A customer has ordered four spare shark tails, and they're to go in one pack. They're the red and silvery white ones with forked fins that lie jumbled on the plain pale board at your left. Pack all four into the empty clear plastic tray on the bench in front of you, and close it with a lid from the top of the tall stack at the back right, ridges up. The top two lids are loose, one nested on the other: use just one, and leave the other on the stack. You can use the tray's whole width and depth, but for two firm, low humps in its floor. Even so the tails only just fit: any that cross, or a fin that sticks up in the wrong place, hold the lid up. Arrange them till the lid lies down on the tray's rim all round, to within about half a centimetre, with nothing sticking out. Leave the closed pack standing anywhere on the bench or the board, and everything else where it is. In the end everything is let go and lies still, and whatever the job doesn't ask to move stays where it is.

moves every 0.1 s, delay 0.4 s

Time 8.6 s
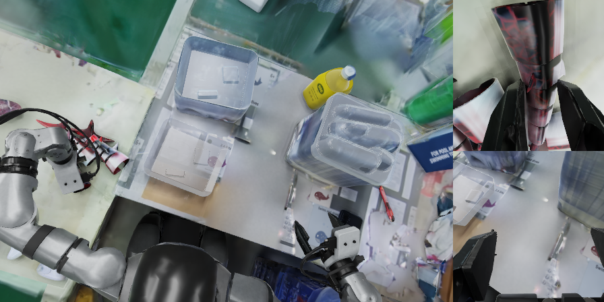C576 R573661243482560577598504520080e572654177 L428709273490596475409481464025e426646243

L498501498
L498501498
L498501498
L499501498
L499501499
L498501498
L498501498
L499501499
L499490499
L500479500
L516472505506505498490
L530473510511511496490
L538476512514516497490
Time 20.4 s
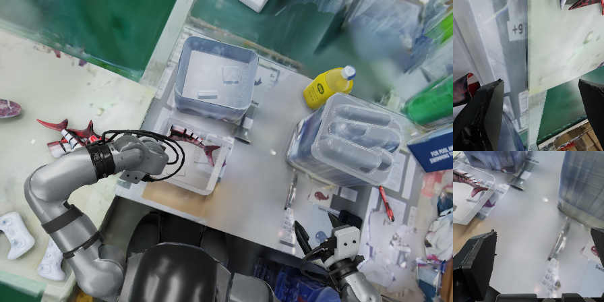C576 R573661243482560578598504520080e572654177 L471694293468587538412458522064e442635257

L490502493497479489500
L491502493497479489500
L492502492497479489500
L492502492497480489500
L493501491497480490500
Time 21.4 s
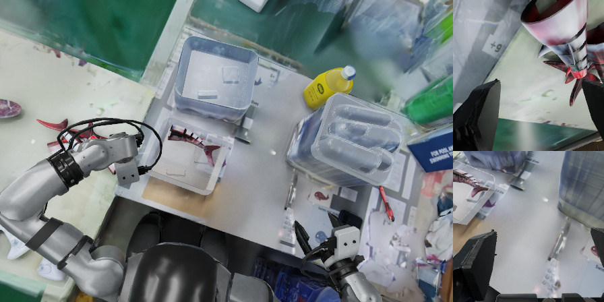C576 R573661243482560578598504520080e572654177 L458696288478597515408485464067e431637248

L500498492499486494500
L500498493499488495500e498496494
L500498494499489495500
L499500493499489495500
L499502492498489495500
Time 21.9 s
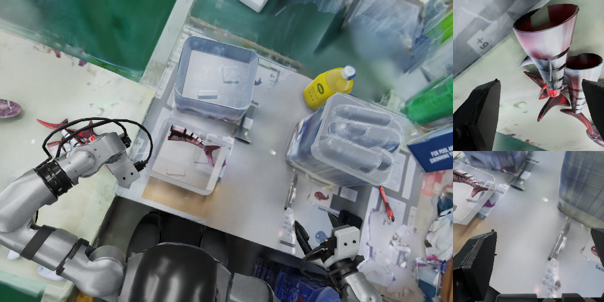C576 R573661243482560578598504520080e572654177 L454696284485599508421493439067e428637244

L501500495499493496500
L502499498500497498500
L503499500
L503499500
L503499501
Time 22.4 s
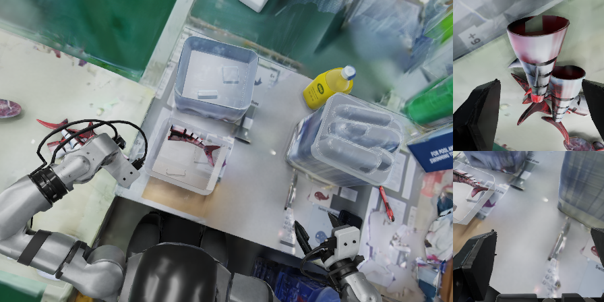C576 R573661243482560578598504520080e572654177 L453695282489599504431495428067e426637241

L503499501
L502498501
L502498501
L502499501
hold
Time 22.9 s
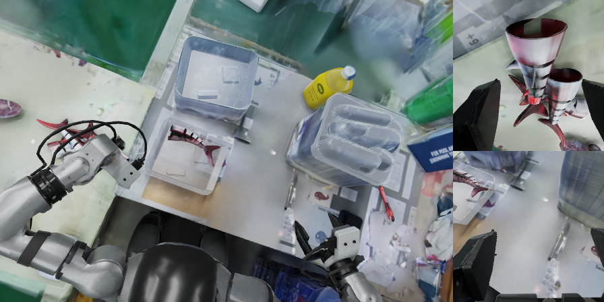C576 R573661243482560578598504520080e572654177 L453695281489599504432496427067e426637241

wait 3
L500512500499499499500
L500522500
L499520500
L498518500
L497517502
L497518501
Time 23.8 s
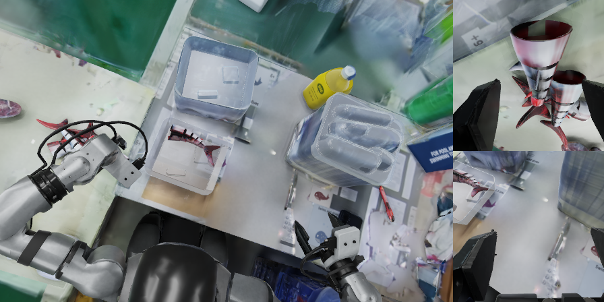C576 R573661243482560578598504520080e572654177 L454698282492600504432497427067e427637242

L497513501
L496511500
L496510500
L496510500
L497509501
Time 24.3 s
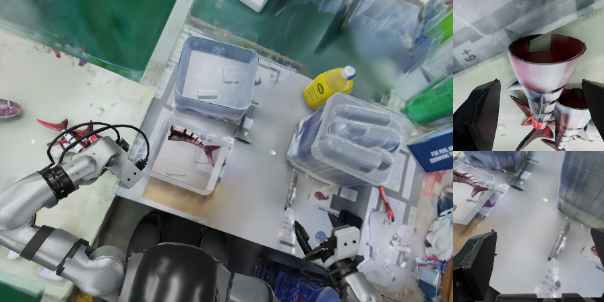C576 R573661243482560578598504520080e572654177 L454705282492600503432497427067e428639244

L496509500
L496508500
L497507500
L497505500499500501460
L497504499499500501460
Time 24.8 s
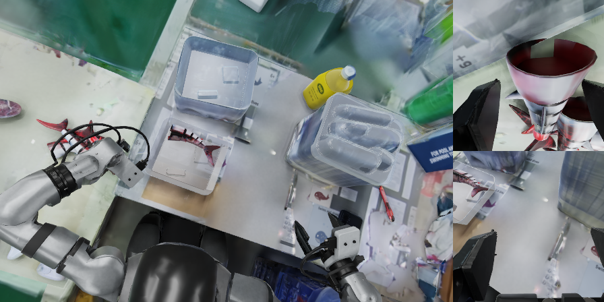C576 R573661243482560578598504520080e572654177 L454709282492600504432497427067e428640245

L497503498499501501460
L498503497499501501460
L498503498499501501460
L498503498499501501460
L498502498
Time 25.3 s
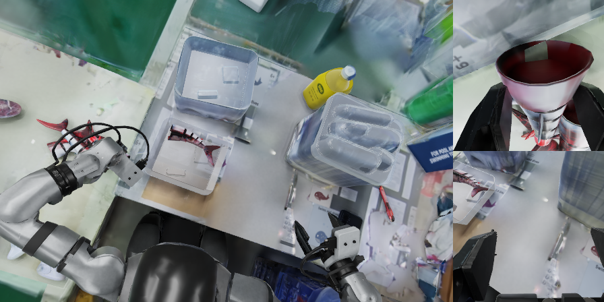C576 R573661243482560578598504520080e572654177 L453710283492600504433497426047e428640246

L498502498
L498502498
L498502498
L498502498
L498502498
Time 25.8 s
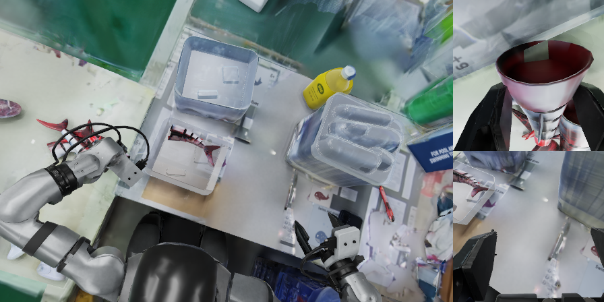C576 R573661243482560578598504520080e572654177 L453710283492600504432497427047e428640246

L498502498
L498502498
L498502498
L498502498
L498502498
L498502498
L498502498
L499491499
L499479499
L506474501504505502490
L515476502507510503490
L519482502510516506490
L517484504511517508490
L517486504511518508490
L517486504511519508490
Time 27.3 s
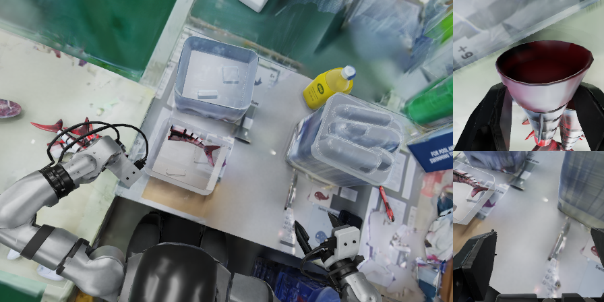C576 R573661243482560578598504520080e572654177 L455704282490599506428497431047e428638245

L516487505511519508490
L515488505510519508490
L514490504509519507490
L513491503508520507490
L512492503508521507490
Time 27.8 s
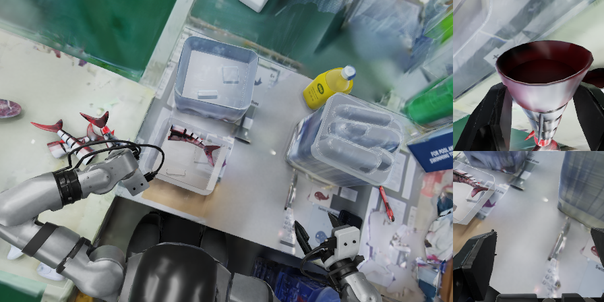C576 R573661243482560578598504520080e572654177 L462698283482595524412496452047e430636247

L512492504508521508490
L512492503507521507490
L511492503507521507490
L510493503506521507490
L510494503506521507490
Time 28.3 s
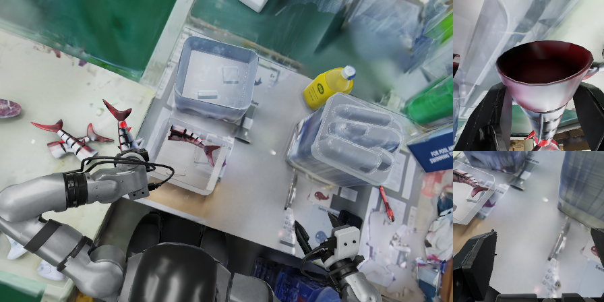C576 R573661243482560578598504520080e572654177 L468695284482590540403490479047e432635248

L509494502505522507490
L509494502505522507490
L509495502505522507490
L509496501504521507490
L508495501504521507490
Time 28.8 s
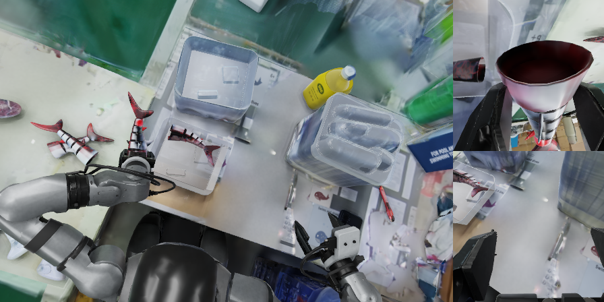C576 R573661243482560578598504520080e572654177 L473693284488585552402480509047e433634248

L508495502504521507490
L508496503504521508490
L508496503503521508490
L508496503503521508490
L508497503502521508490
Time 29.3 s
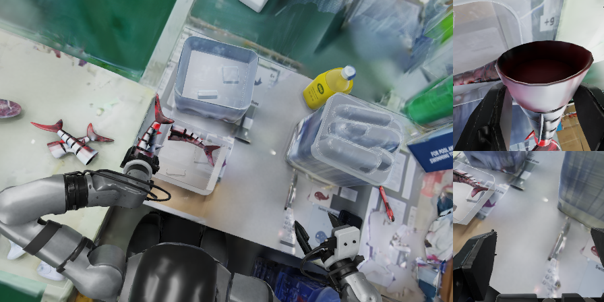C576 R573661243482560578598504520080e572654177 L478692284499582558413470540047e433632248

L509497503502521508490
L510497504502520509490
L510497505501520509490
L511498505500520509490e507499506
L510498506500520509490e508499507
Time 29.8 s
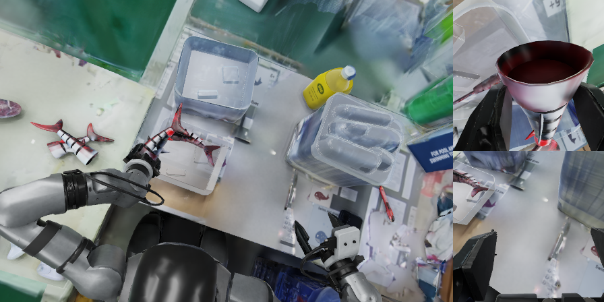C576 R573661243482560578598504520080e572654177 L481692283508581558434461564047e434631248

L512498506500520509490
L512499507499519509490
L512500508498519509490
L512500508498517508490
L510500508498515507490
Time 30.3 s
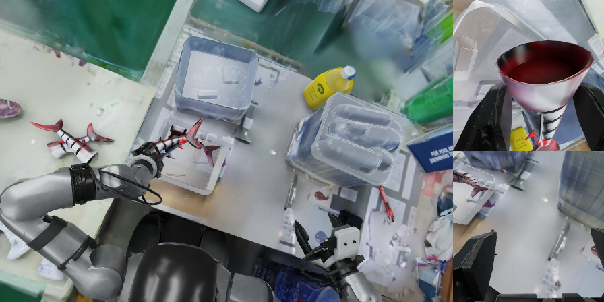C576 R573661243482560578598504520080e572654177 L485693282514585551463457582047e438629251

L509500507499512506490
L507500507499509505490
L506500507499508504490
L505501506499507504490
L506501506499507504490
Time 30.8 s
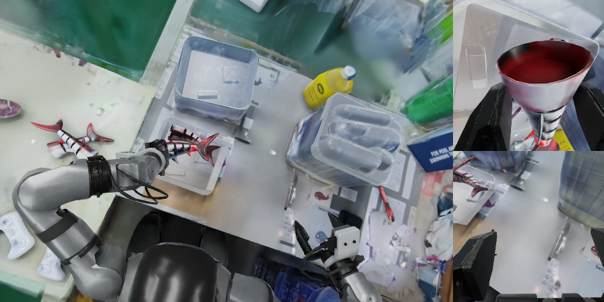C576 R573661243482560578598504520080e572654177 L489696283515590541491460591047e444628255

L506501506499506503490
L503499506500503501490
L501498505
L501497504
L501497504
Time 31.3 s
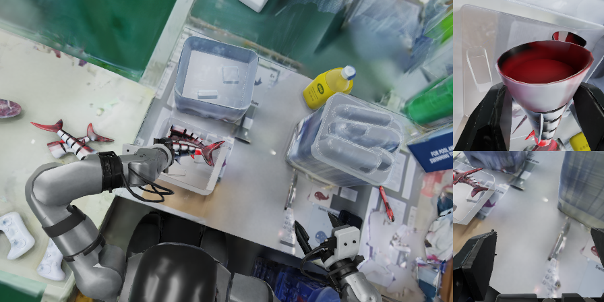C576 R573661243482560578598504520080e572654177 L491697283513593535505465593047e448628256

L501497504
L501497504
L501498503
L501498502
L500498501
L500499501
